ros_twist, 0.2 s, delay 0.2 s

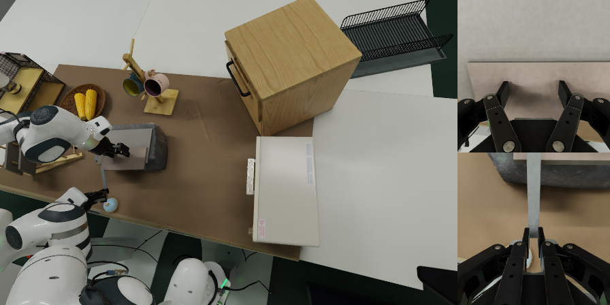R 268 79 109, 49 10 -87, 20 -98 0, 14. L 427 49 137, 0 -1 -100, 19 -98 1, 71. Camera 255 -583 921, 30 20 -93, 20 -97 -15

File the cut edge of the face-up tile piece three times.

right_twist: {linear: {x: 0.012, y: -0.009, z: -0.017}, angular: {x: 0.00, y: 0.02, z: 0.02}}
right_gripper: {position: 0.000}
left_twist: {linear: {x: 0.000, y: 0.000, z: 0.000}, angular: {x: 0.00, y: 0.00, z: 0.00}}
left_gripper: {position: 0.070}
